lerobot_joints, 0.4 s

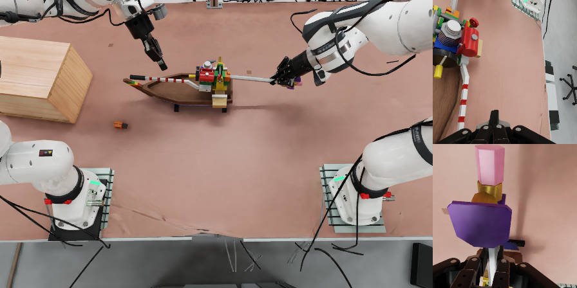R joints 6 1 20 -147 76 147 51, 404 -233 138, 4 63 -78, -100 3 -3, 17. L joints 6 5 -32 -118 -34 100 65, 360 181 292, -52 -40 -76, -81 -4 58, 0. Camera -225 8 1027, 37 -1 -93, -2 -100 0
{"right_j1.pos": 6.1, "right_j2.pos": 1.3, "right_j3.pos": 20.5, "right_j4.pos": -147.0, "right_j5.pos": 75.7, "right_j6.pos": 146.8, "right_j7.pos": 50.8, "right_grip.pos": 19, "left_j1.pos": 5.6, "left_j2.pos": 4.9, "left_j3.pos": -31.5, "left_j4.pos": -117.5, "left_j5.pos": -34.1, "left_j6.pos": 99.8, "left_j7.pos": 65.5, "left_grip.pos": 0}

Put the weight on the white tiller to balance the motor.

{"right_j1.pos": 6.1, "right_j2.pos": 1.3, "right_j3.pos": 20.5, "right_j4.pos": -147.0, "right_j5.pos": 75.7, "right_j6.pos": 146.8, "right_j7.pos": 50.8, "right_grip.pos": 0, "left_j1.pos": -11.3, "left_j2.pos": -5.0, "left_j3.pos": -27.6, "left_j4.pos": -126.3, "left_j5.pos": -8.9, "left_j6.pos": 93.1, "left_j7.pos": 52.7, "left_grip.pos": 0}
